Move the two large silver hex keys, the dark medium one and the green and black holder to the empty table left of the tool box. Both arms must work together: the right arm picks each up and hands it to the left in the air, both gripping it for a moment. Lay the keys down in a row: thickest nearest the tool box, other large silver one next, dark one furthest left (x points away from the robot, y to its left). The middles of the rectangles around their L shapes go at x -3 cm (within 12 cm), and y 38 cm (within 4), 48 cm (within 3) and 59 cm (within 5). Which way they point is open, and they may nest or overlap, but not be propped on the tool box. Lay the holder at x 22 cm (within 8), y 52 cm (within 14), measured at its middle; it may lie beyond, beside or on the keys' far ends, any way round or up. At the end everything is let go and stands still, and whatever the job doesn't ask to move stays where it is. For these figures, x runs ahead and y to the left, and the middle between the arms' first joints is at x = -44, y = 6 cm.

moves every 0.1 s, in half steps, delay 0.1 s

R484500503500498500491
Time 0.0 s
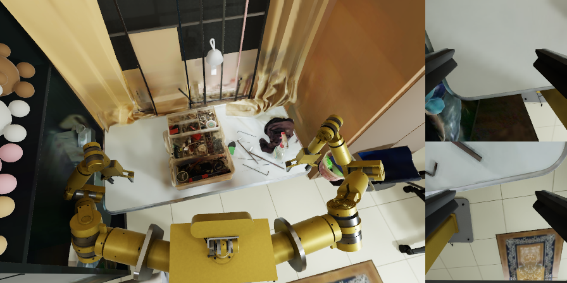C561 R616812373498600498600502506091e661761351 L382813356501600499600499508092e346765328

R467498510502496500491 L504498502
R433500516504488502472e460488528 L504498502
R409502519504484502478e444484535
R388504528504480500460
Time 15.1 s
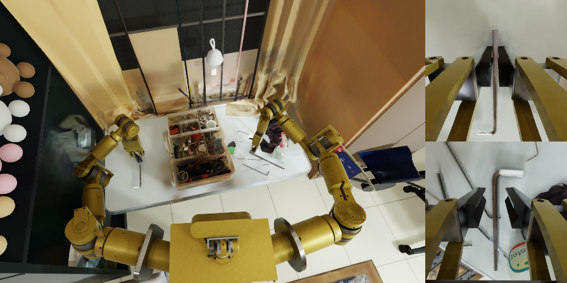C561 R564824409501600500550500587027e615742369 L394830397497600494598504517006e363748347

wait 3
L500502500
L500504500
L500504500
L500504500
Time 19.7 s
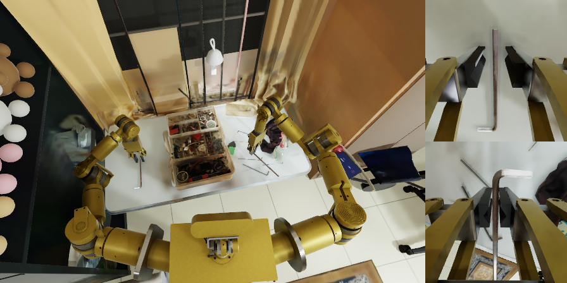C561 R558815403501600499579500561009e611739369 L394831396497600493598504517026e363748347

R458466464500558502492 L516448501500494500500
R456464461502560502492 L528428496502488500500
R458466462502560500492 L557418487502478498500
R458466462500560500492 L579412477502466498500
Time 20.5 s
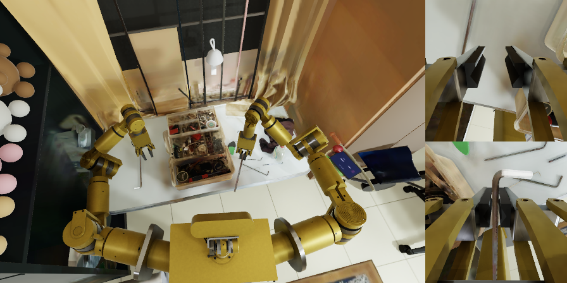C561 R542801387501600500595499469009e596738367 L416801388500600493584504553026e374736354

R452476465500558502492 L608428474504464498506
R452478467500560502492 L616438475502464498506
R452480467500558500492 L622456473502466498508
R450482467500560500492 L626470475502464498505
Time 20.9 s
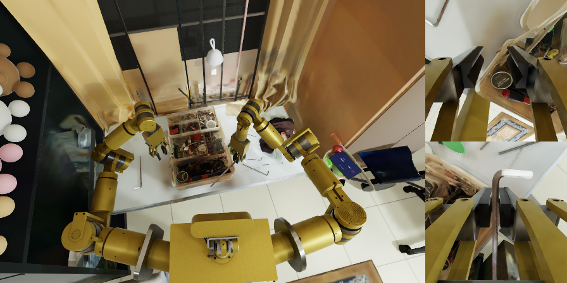C561 R532796380501600500569500428009e585737363 L439787383503600495565502576032e390728357

R448484469500560500492 L628484475500464500505
R448484471500558502492 L630490475502466500500
R448484471500558502492 L628492473502466500500
R448486471500558500492e459474476 L626494473502466500500
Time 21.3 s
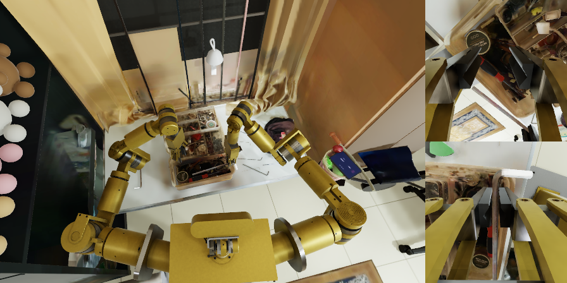C561 R522793375501600500527500404009e575735358 L465784378505600496539501592037e409722356

R455488473500550500492e467474480 L608496476502472500500
R465488482500540500492 L589498479500478500500
R475492487500528500492 L563500486500482500500
R483494489500518500492 L543500488502490502500
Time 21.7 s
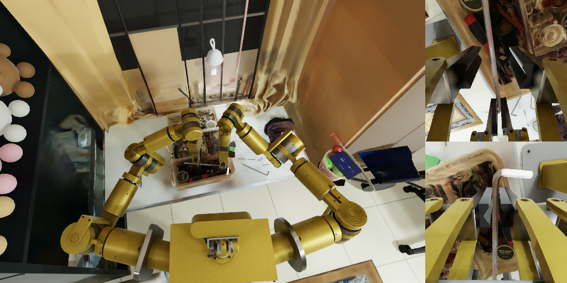C561 R514791370501600500491500400009e568731354 L486783374506600498518501598037e426718351

R490496495500508500493 L520500495
R496498498 L506498498
hold
hold
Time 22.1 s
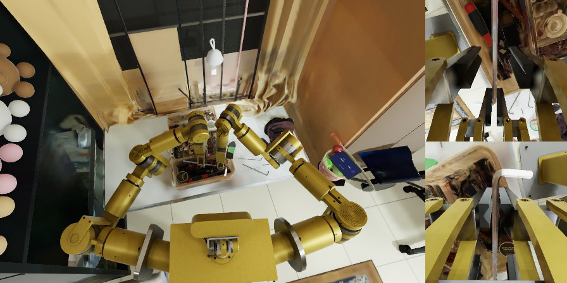C561 R513790369501600500485500401009e566730352 L490783373505600499515501599037e431717349

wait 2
L500516498
L502532498
L500538498
L500538498
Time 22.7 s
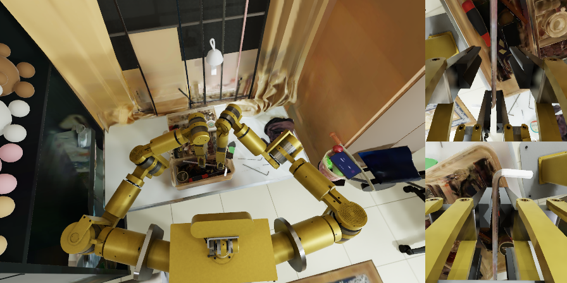C561 R513790369501600500485500401009e566730352 L491787373505600499515500599037e431719350

L500522498498500500463
L500506498498498500463e492496504
L500502500500498500477e492492504
L496500504502500500493
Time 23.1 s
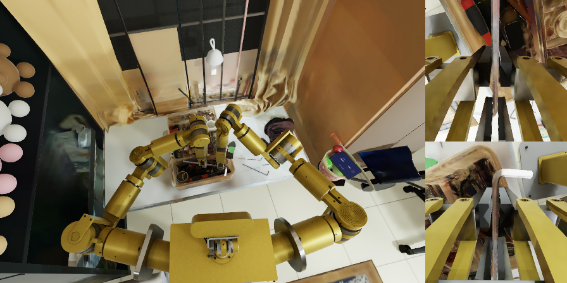C561 R512790369501600500485500401009e566730352 L491791372505600498515501599009e430721350

L498500502500500500493
L500500502500500500493
hold
hold
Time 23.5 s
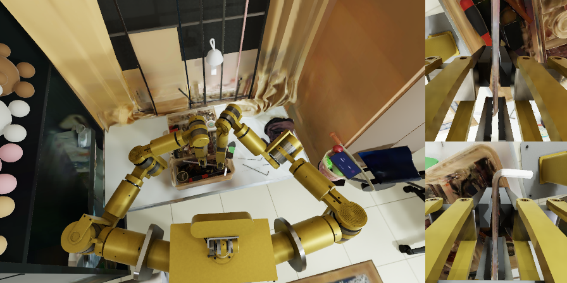C561 R512790370501600500485500401009e566730352 L491791373505600498515501599008e429721350

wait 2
R500500500500500500520
R500500500500500500520
R500500500500500500517
hold
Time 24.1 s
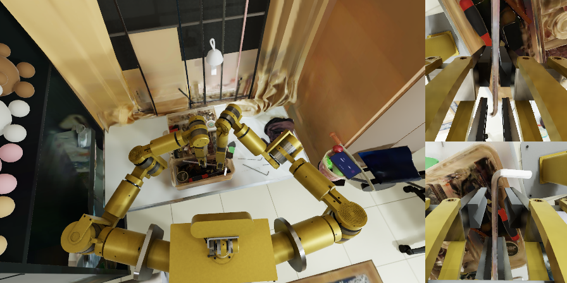C561 R512790370501600500485500401025e566730352 L491791373505600499515501599008e429721350

hold
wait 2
R500486500
R500472500
R506472502500494500500 L486496495500506500493
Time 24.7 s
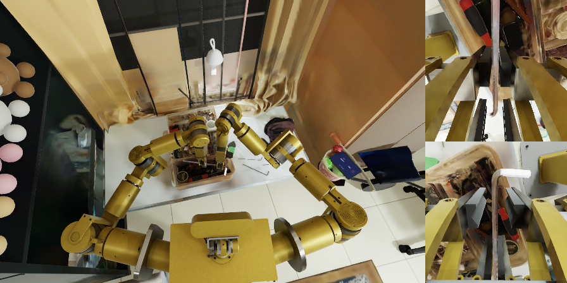C561 R512788370501600500485500401027e566728353 L491791373505600499515501599008e429721351

R510478503500486500500 L472492492500512500493
R522496505500474500500 L447490489498520500493
R534512508500462502500 L425490484498528500493
R545522513502450500500 L401496480500536500493e400518528
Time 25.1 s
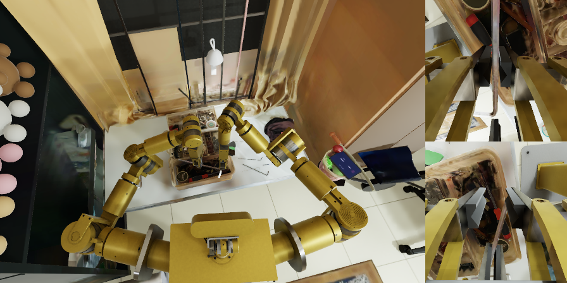C561 R515785369500600500502500400027e568727354 L483789371504600498527501596008e421722353

R551528513502444500500 L383500475500542500493e388524524
R555532513500442500500 L371506478500544500493
R557532515500442498500 L373512479498546500493
R557532513500442498500e566514530 L374526489498546500493
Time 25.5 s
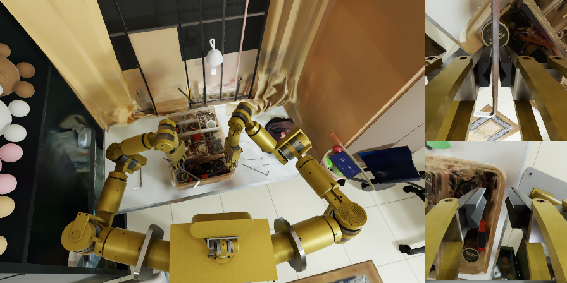C561 R525791371500600500545500411027e578734360 L459789365503600496558501581008e400728357

R557532513500440500500e572512530 L376538499498546500493
R561530516500442498500 L387558517498542502493
R557530515500444498500 L398574534498540502493
R553532513500442500500 L415588545498542502493
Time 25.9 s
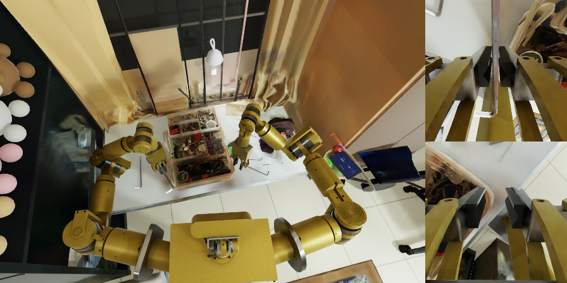C561 R537797373501600499581499442027e592737365 L435798366501600495584502554008e380738355

R553532511500442500500 L429596554498544502493
R553534511502442500500 L453598549498540502493
R551536511500442500500e566508510 L471596544498534502493
R553538511500442498500e564506508 L485580525498520502493
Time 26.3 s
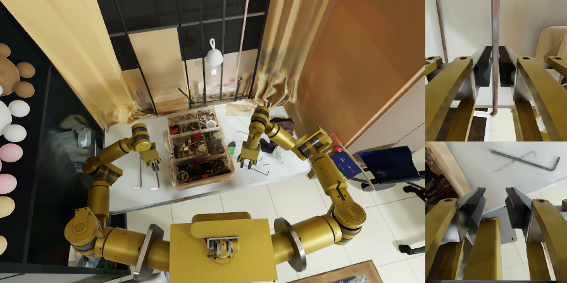C561 R547804375500600500599500486027e604741368 L423818378499600495597502523008e371747350

R553536511502442498500 L494566508498506502493
R550536509500442500500 L496544500
R550538509500442498500 L496528496
R552540509500442498500 L498516498
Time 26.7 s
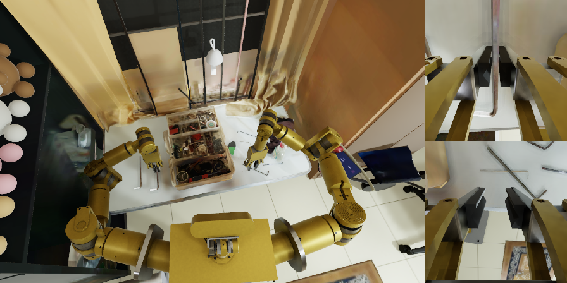C561 R557811377500600500594500533027e617743368 L421830380497600494599503516008e371753349

R550540509500442500500 L500510498e504514496
R550538509500444498500 L500506500e504512498
R550538507500444498500 L502502498
R542532506500452500500
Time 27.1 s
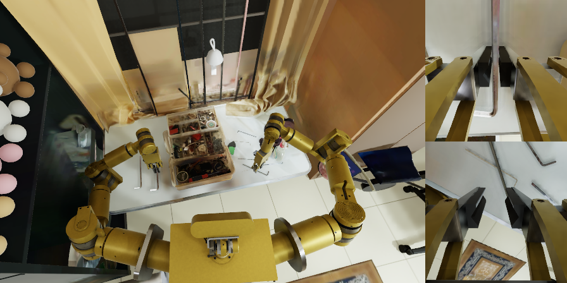C561 R566819378501600500569500572027e627745367 L421832380497600494599504517008e371754348

R538528504500462498500
R526520504500472498500
R516512503500482500500
R510506501500492500500
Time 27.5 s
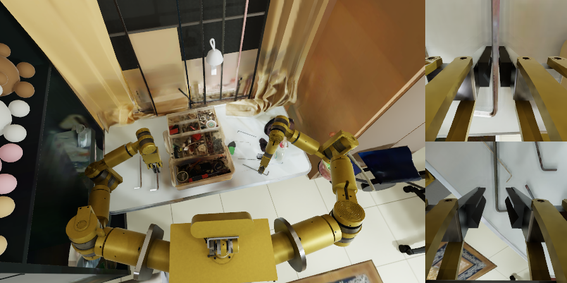C561 R572824379501600500547499588027e634746366 L421832380497600494599504517008e371754348

R506502500
hold
hold
R502512500 L500500500500500500520
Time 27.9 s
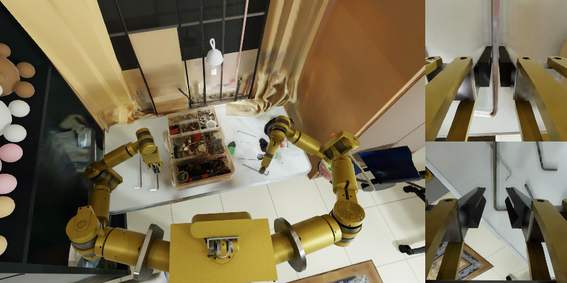C561 R573825379501600500545499589027e636746366 L421832380497600494599504517008e371754348

R504524498 L500500500500500500520
R502534496 L500500500500500500516
R502538498
R502528498
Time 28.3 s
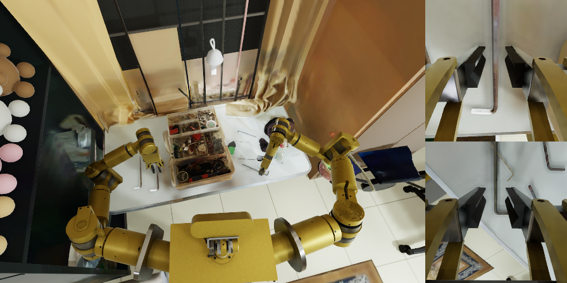C561 R573830379501600500545500589027e636748365 L421832380497600494599504517026e371754348

R502516498
R500506498
hold
hold
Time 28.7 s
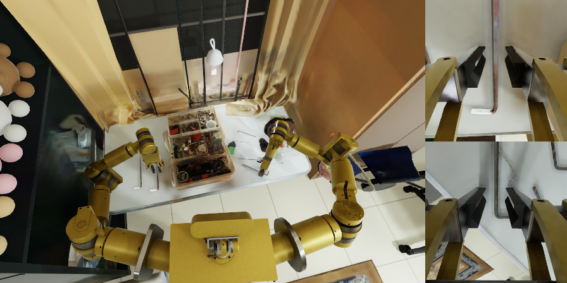C561 R573833379501600500545500589027e637750364 L421832380497600494599504517026e371754348

hold
R502502500
R500504500
R500506500
R500506500
R500504500
R500504500
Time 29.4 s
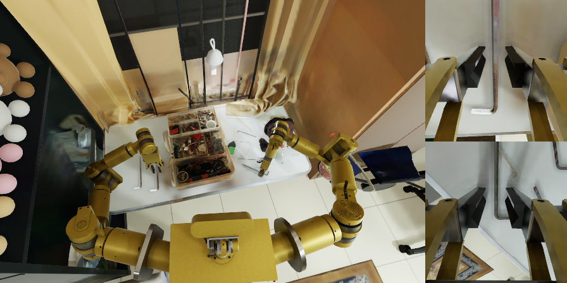C561 R573834379501600500545500589027e637751364 L421832380497600494599504517026e371754348

R500500500
R500500500
R500500500
R502498500
R502496500
hold
R500500500500500500472
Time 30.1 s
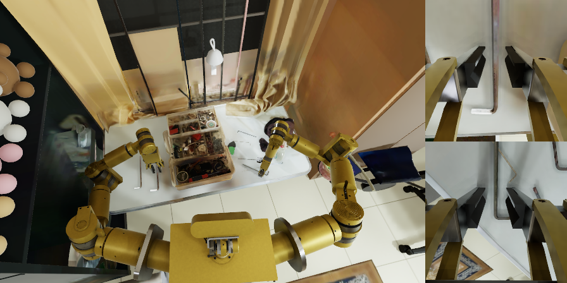C561 R573834379501600500544500590028e637751364 L421832380497600494599504517026e371754348

R500500500500500500472
R500500500500500500484
hold
hold
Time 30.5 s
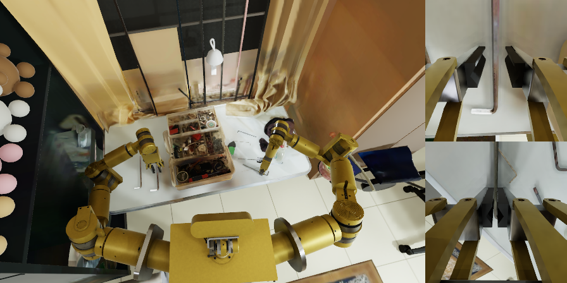C561 R573833379500600500544500590004e637750364 L421832380497600494599504517026e371754348

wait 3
R500486500 L502486502
R500472500 L502472502
R498446502 L504448498502496500500
R498426502 L504426492502490500500
R482406493502494500496 L516408473502478498500
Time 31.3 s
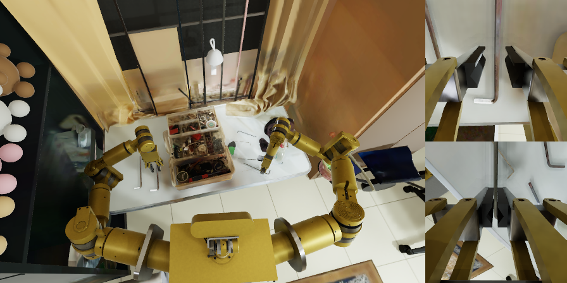C561 R574826378501600499545500589004e635746366 L421824379497600493598505520026e372751349

R471392480502490500496 L525398453500466498500
R446396471502486502497 L541400446502462498500
R426404468502482502496 L557404447504458498500
R402424470502480502496 L577412456502460498500
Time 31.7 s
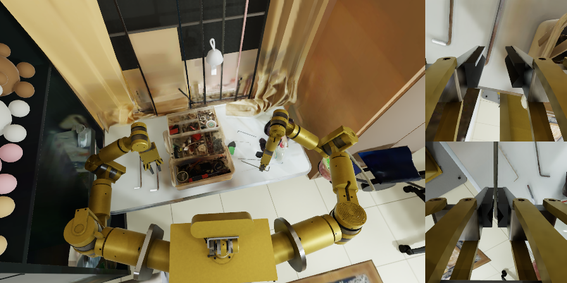C561 R566805373501600500538500593004e626737369 L427804368499600493588504547026e376743353

R385444477502482502496 L592420467502460498500
R375462485500482500496 L609434484502458498508
R370476492500484500496 L618448503504456498508
R374482493500486500496 L621468517504454498509
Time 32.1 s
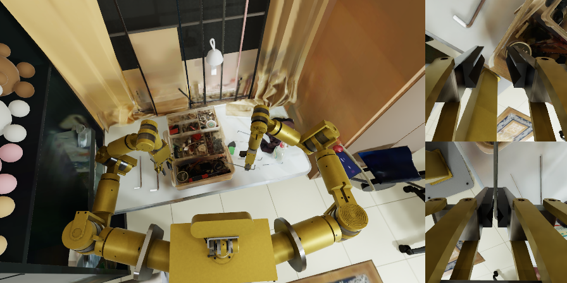C561 R543794370501600500526500596004e603728369 L447789363503600494567503574031e392732357

R376482493500486500496 L623480527502456500505
R396484492500490500496 L621484527500456500500
R412484491500492500496 L621486527502456500500
R438490492500494500497 L601492522502464500500
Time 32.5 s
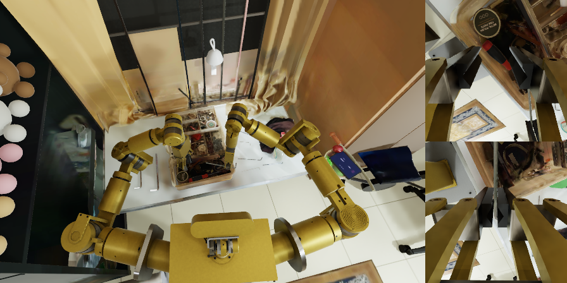C561 R520791370501600500518500598004e582721362 L473784369505600496536502593037e412722356

R458492492500496500496 L587494515502470500500
R480496497 L560496509500480502500
R494498498 L540498504500488502500
L520498503500492500500
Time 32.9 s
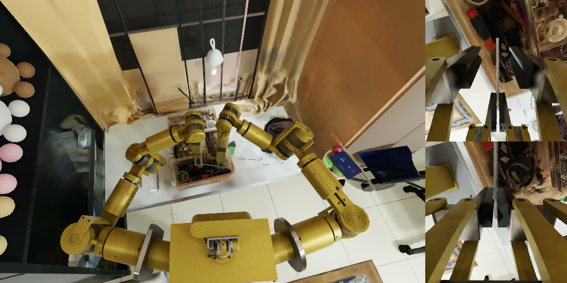C561 R513790369501600500516500599004e574717357 L489784373505600498516501599037e428716351

L506498500e500490498
hold
hold
hold
